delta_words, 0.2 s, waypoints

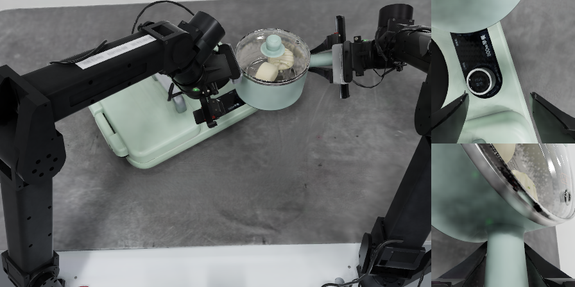R 199 619 612, -77 51 38, -12 -70 71, 27. L -18 632 502, 27 94 24, 26 17 -95, 56. Camera 752, -1 84 54, 100 1 0

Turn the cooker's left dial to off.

R right 26 down 1 near 19 cw 2 close 27 L right 3 down 10 away 18 tipnear 7 cw 9 tipleft 5 open 1
